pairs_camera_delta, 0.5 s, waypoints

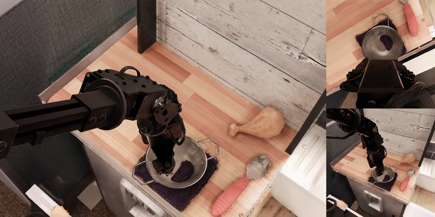R -9 63 586, 6 49 87, 36 80 -47, 43. Camera 619, 0 -52 -85

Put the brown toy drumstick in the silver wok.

position x=+134 y=-50 z=+61 rotation rx=+1.3 ry=+13.8 rz=+7.4 grip=-1
